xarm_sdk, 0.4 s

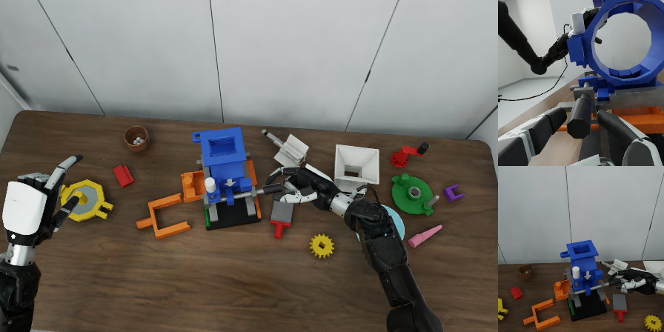R 471 -80 133, -40 92 2, 90 40 -16, 31, tips -4 131 181, -6 179 177, -16 123 108, -30 128 112, -51 130 118. L 405 319 247, 66 -47 -59, 54 -26 80, 92, tips 55 103 169, 52 219 160, 39 129 100, 54 131 101, 76 130 103. Camera 102 -56 1005, 44 4 -90, 8 -100 0
right.set_servo_cartesian([471.0, -79.9, 133.3, -83.1, -80.8, 16.6])
right.set_gripper_position(270)
right.move_thumb(-4.2, 130.9, 180.8)
right.move_index(-6.4, 179.4, 177.1)
right.move_middle(-16.2, 122.8, 108.4)
right.move_ring(-29.8, 128.3, 112.1)
right.move_little(-51.0, 129.9, 118.1)
left.set_servo_cartesian([404.7, 318.6, 246.8, 126.3, 4.8, 58.0])
left.set_gripper_position(801)
left.move_thumb(55.4, 103.1, 169.4)
left.move_index(51.9, 218.6, 159.6)
left.move_middle(39.4, 128.6, 100.3)
left.move_ring(54.3, 130.8, 101.3)
left.move_little(76.0, 130.2, 103.0)

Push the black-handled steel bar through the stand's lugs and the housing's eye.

right.set_servo_cartesian([469.6, -77.4, 133.2, -86.8, -81.0, 20.6])
right.set_gripper_position(0)
right.move_thumb(-1.8, 135.6, 179.4)
right.move_index(-5.8, 172.5, 175.4)
right.move_middle(-16.2, 122.9, 108.4)
left.set_servo_cartesian([404.7, 318.5, 246.9, 126.3, 4.9, 57.9])
left.set_gripper_position(832)
left.move_thumb(55.3, 103.8, 169.5)
left.move_index(51.8, 218.1, 159.8)
